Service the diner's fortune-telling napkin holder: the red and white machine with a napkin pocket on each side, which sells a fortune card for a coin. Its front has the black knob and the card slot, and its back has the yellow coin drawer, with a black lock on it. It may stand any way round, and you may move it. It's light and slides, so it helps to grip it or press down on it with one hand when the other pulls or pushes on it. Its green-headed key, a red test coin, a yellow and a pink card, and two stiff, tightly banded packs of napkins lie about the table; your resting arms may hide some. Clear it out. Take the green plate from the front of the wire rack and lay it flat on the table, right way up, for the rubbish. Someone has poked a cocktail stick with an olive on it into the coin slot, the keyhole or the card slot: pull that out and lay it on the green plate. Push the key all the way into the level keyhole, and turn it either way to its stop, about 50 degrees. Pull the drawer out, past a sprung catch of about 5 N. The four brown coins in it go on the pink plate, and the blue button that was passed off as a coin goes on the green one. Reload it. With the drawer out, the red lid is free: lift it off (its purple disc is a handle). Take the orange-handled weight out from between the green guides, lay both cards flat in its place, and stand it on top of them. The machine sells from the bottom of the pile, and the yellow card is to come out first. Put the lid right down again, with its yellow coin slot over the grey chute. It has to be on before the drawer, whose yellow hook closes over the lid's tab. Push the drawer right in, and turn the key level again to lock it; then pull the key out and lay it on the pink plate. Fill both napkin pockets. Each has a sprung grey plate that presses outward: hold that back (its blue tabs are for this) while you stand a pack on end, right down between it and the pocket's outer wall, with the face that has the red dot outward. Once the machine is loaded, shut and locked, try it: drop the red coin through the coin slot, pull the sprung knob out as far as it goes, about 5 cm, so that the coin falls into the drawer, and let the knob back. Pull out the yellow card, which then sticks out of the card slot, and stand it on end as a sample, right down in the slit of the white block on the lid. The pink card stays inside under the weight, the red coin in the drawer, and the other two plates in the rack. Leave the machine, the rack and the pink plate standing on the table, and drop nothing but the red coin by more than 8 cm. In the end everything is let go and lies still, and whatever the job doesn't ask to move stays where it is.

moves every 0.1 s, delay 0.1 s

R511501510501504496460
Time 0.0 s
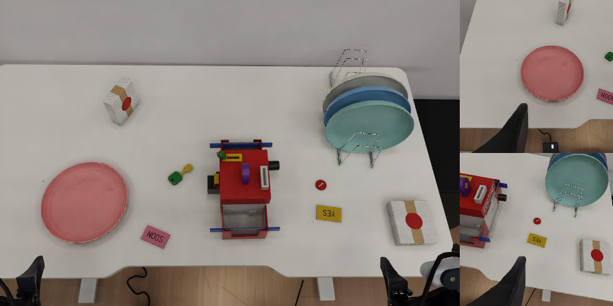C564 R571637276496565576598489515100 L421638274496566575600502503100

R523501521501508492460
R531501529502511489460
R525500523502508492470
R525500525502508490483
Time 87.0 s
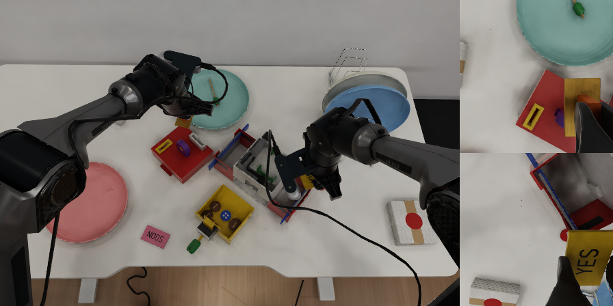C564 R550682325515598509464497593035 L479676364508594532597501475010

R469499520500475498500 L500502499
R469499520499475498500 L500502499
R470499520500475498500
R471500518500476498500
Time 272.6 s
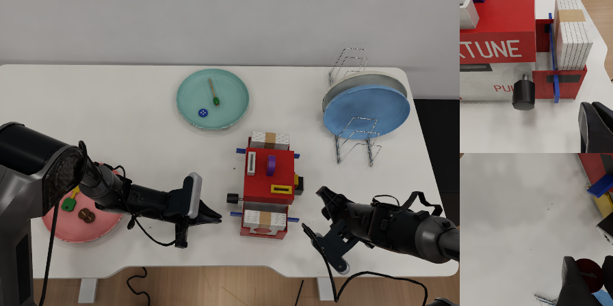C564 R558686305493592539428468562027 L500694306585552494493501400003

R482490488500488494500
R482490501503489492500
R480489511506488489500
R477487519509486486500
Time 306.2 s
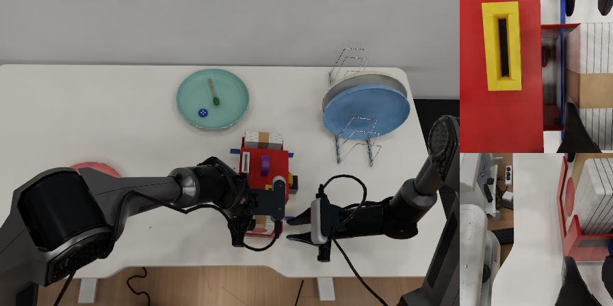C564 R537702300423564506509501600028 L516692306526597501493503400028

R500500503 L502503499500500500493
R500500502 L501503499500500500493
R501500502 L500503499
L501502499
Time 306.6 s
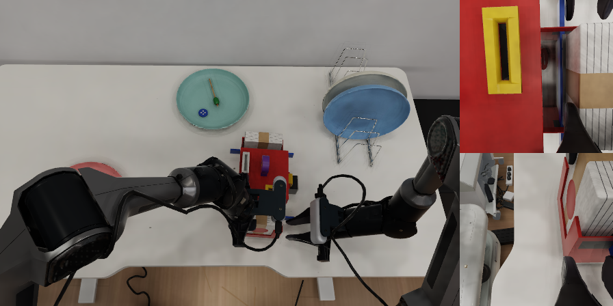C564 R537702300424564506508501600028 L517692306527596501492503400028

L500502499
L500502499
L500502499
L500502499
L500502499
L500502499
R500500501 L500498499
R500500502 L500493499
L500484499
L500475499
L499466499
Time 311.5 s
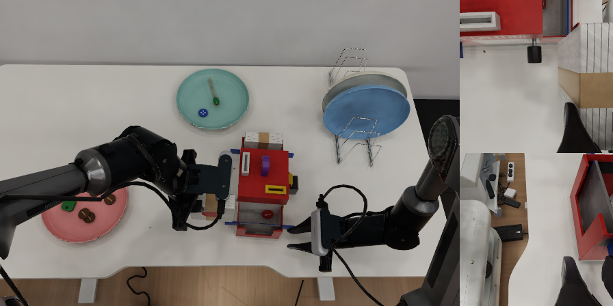C564 R537702295424565507508499600028 L490671308526596501493503400028

R498483482503497498507 L469504500
R485479478507493495507 L466504500500501500490
R484482480506494495500 L471504499
R478484482507494494500 L484504497
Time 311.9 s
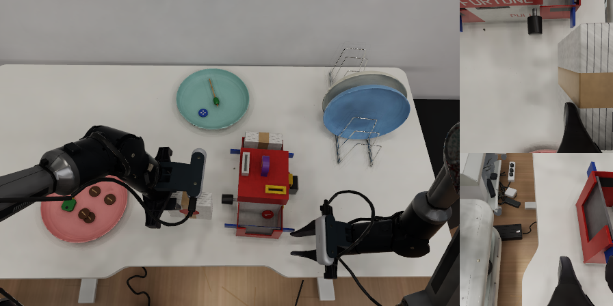C564 R537696290425566507504494600034 L478671309527596502493504400028

R473485483508494492500 L495504495
R471485483508494491500 L499504494
R471485483508494491500 L499504494
R470485484508495490500 L499504494
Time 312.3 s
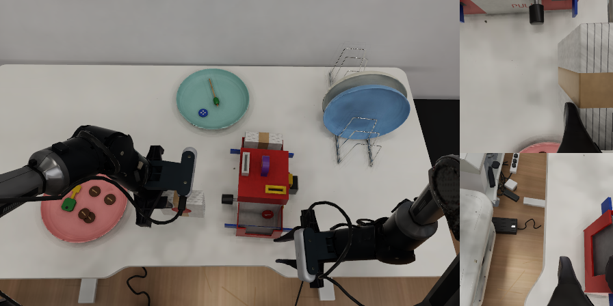C564 R527690286430570508493481598034 L476670310527596502492504400028

R473486484507496491500 L499505494
R472486487509495490500 L500504496
R470486489511494488500 L500502498
R478490495509496491500
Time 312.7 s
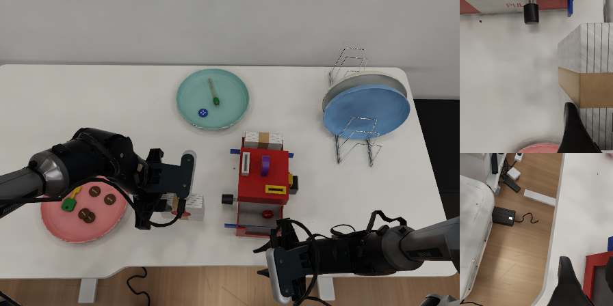C564 R516684280436576510480471594034 L476671308527596501492503400028

R485495503509496491500
R488499510511493490500
R490502516514489488500
R494506519515488487500
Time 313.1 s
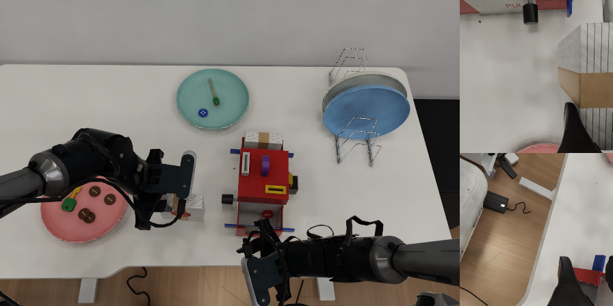C564 R510682281443581516470462587034 L476671308527596500492503400028

R506514518512489483500
R516519516510491479500
R523520515508492477500
R526519514508492476500
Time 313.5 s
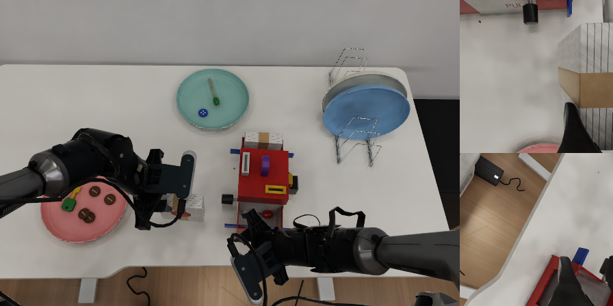C564 R511684288455586522454456577034 L476671308527596500492503400028

R524516515508490477500
R521514515508489477500
R516511515507487478500
R512510515506486479500
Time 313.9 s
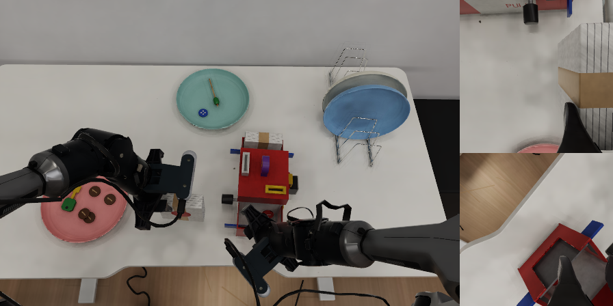C564 R518688295475593528434463565034 L476671308527596501492503400028

R510509514505485480500
R510509513504485480500
R510508511502485479500
R510507510501484479500
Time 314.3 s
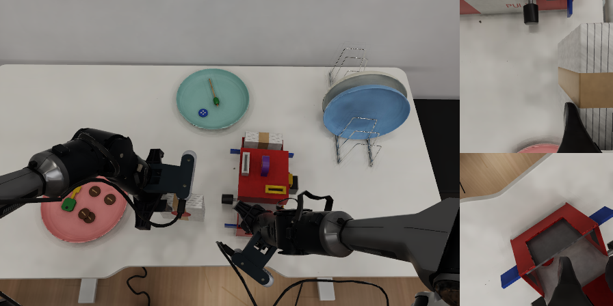C564 R519689300486594531419471551034 L476671308527596501492503400028

R511507509500484479500
R511506507500485480500
R510506504499490485500
R510506503498490485500
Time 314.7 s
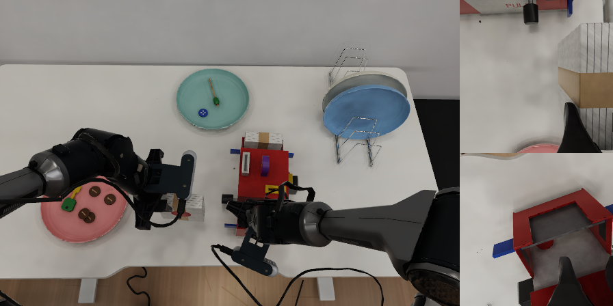C564 R521689304499595532408487536034 L476671308527596501492503400028

R509505503498489484500
R509505502498490485500
R510504502497489484500
R510504502496488482500
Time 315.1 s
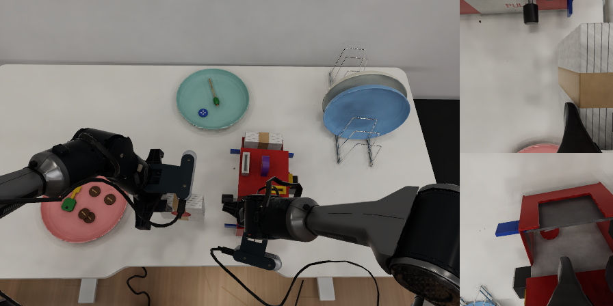C564 R522689307509594532403501523034 L476671308527596501492503400028

R509504500496491486500
R508505498497495491500
R507505496497498495500
R506505496498500496500
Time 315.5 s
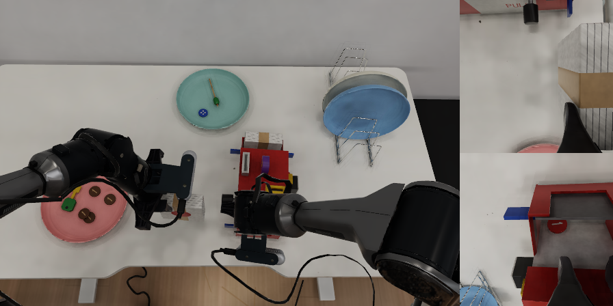C564 R523689308515594532402511515034 L476671308527596501492503400028

R506505496498500496500
R506504497498500496500
R504503497499500497500
R502502498
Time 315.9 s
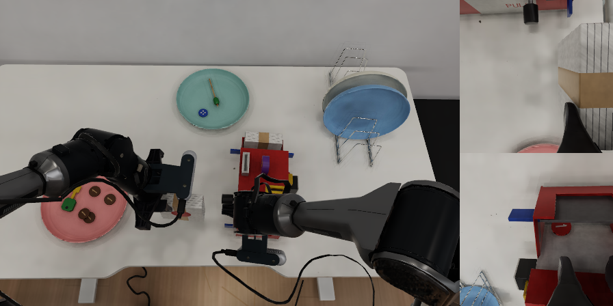C564 R524690307517594531402513515034 L476671308527596501492503400028

hold
hold
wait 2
R503509503
R506518506500502500500
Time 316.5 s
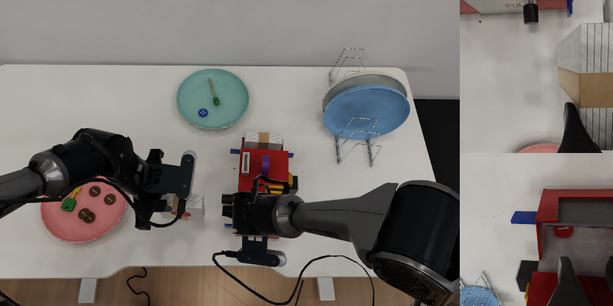C564 R524690307519594530402515515034 L476671308527596501492503400028

R507524508
R508524508
R507519506
R506515505
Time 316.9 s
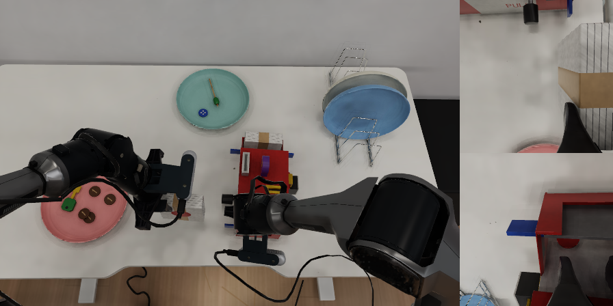C564 R526697309520593530403515516034 L476671308527596501492503400028

R505513505
R505512504
R504510503
R504510503
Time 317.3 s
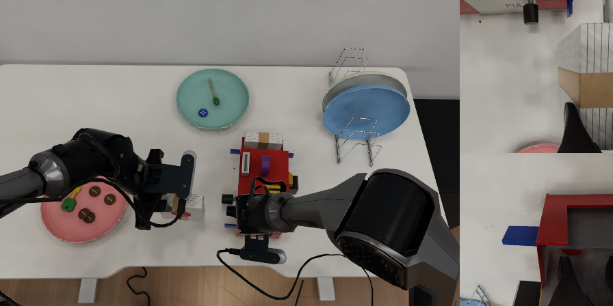C564 R527701310519593530402515516034 L476671308527596501492503400028

R504510503
R505510503500501500500
R504508502
R503505501
